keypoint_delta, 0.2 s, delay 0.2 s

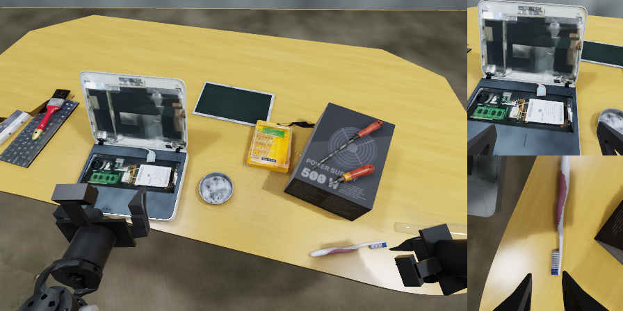R 342 531 67, -28 95 14, -19 -19 96, 27. L -205 436 163, 1 39 92, 100 -4 1, 89. Camera 627, 1 87 49, 100 -2 0

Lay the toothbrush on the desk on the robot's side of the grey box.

done
